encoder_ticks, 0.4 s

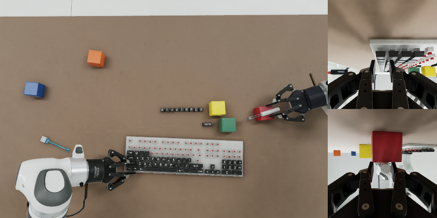R joints -18 37 -4 -97 52 79 34, 537 -375 63, -26 90 -34, -96 -28 0, 36. L joints -7 -9 -16 -157 -85 127 -37, 335 125 40, -4 -82 -58, 100 -5 0, 28. Camera 457 4 867, 11 0 -99, -1 -100 0
1847,2464,2002,944,2636,2943,2440,36,1966,1951,1860,264,1082,3488,1621,28

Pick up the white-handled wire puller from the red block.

1848,2464,1994,945,2633,2937,2438,36,1967,1958,1859,268,1088,3491,1618,28
